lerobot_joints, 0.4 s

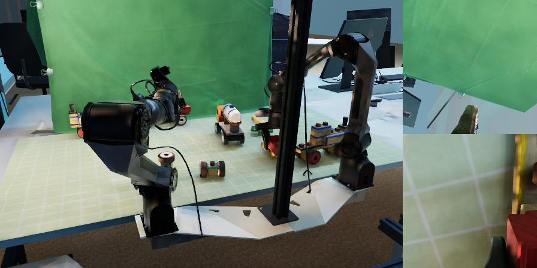R joints 28 92 -50 1 51 38, 237 -174 43, -1 0 -100, -20 -98 0, 52. L joints -28 38 -15 -13 -28 -101, 248 196 293, 92 -37 14, 3 41 91, 72. Camera -689 424 499, 88 -31 -36, -33 -94 0
{"right_j1.pos": 27.6, "right_j2.pos": 92.2, "right_j3.pos": -50.1, "right_j4.pos": 1.3, "right_j5.pos": 50.9, "right_j6.pos": 37.8, "right_grip.pos": 52, "left_j1.pos": -27.6, "left_j2.pos": 38.4, "left_j3.pos": -15.4, "left_j4.pos": -13.0, "left_j5.pos": -27.8, "left_j6.pos": -101.2, "left_grip.pos": 72}

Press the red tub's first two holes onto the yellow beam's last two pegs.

{"right_j1.pos": 27.7, "right_j2.pos": 92.2, "right_j3.pos": -48.8, "right_j4.pos": 1.4, "right_j5.pos": 49.5, "right_j6.pos": 37.6, "right_grip.pos": 39, "left_j1.pos": -26.9, "left_j2.pos": 38.1, "left_j3.pos": -15.4, "left_j4.pos": -12.0, "left_j5.pos": -29.8, "left_j6.pos": -103.0, "left_grip.pos": 73}
